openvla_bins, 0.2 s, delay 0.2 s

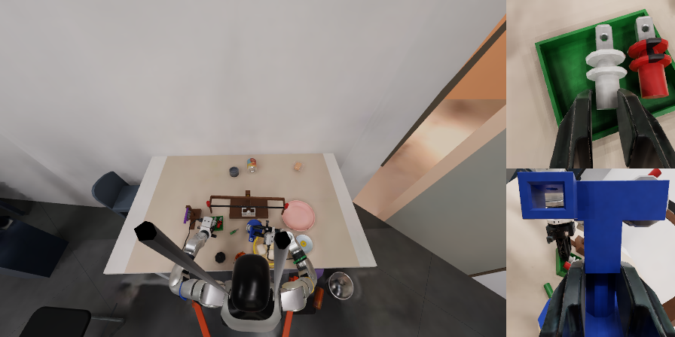R -7 299 931, -98 -14 12, 13 -99 -5, 20. L -231 330 1093, 17 -10 98, 97 19 -15, 16. Camera 1077, 0 -63 -78

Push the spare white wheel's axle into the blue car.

128 128 128 128 128 128 0 128 127 126 129 128 128 0
